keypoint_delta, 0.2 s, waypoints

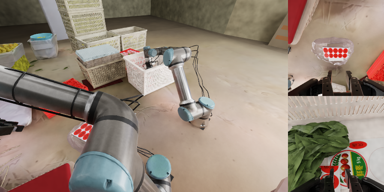R 87 772 1290, 18 96 -21, -85 4 -52, 28. L -472 396 291, 25 82 52, -90 0 43, 34. Camera 846, 1 64 77, 100 -1 0

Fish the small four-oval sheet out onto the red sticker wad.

R501514500504500502496500498 L500500500505500498496500502
